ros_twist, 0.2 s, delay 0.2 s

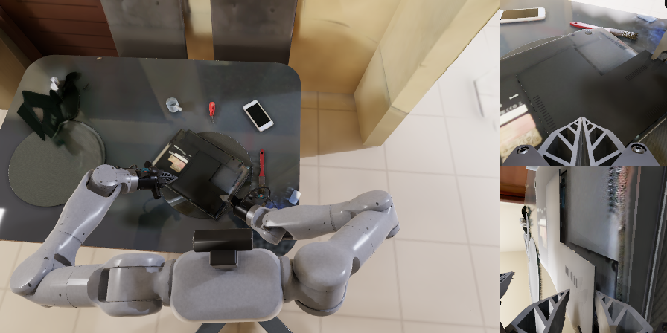R 308 43 60, 53 71 -47, -24 -40 -88, 19. L 375 217 102, 28 -73 -62, -93 -36 0, 0. Camera -38 -47 1188, 39 -1 -92, -3 -100 0

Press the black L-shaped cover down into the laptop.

right_twist: {linear: {x: -0.021, y: -0.029, z: 0.006}, angular: {x: 0.00, y: 0.00, z: 0.00}}
right_gripper: {position: 0.020}
left_twist: {linear: {x: 0.011, y: -0.128, z: -0.063}, angular: {x: 0.00, y: 0.00, z: 0.00}}
left_gripper: {position: 0.000}
